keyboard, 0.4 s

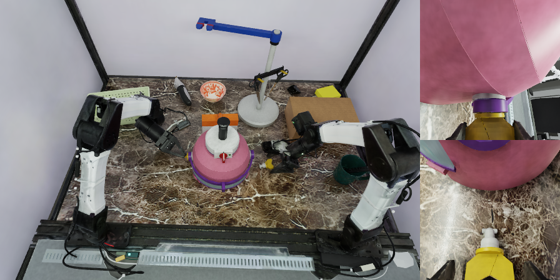R 235 839 466, -66 75 -8, -4 7 100, 66. L -94 767 460, 78 32 -54, 1 -87 -49, 41. Camera 863, 0 83 56, 100 0 0

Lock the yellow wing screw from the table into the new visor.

R> x3 L> x11
